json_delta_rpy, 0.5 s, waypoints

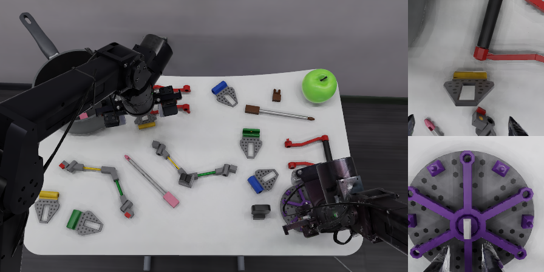R 210 -252 28, 18 7 -98, 30 -95 -2, 27. L 418 108 79, 16 4 -99, 23 -97 0, 72. Camera 19 -13 841, 42 -2 -91, 0 -100 2

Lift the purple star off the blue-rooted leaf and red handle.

{"right": {"position": {"x": 0.0, "y": -1.4, "z": -1.2}, "rotation": {"roll": -0.5, "pitch": 0.0, "yaw": -0.5}, "grip": 0.00}, "left": {"position": {"x": 0.0, "y": 0.1, "z": -0.1}}}
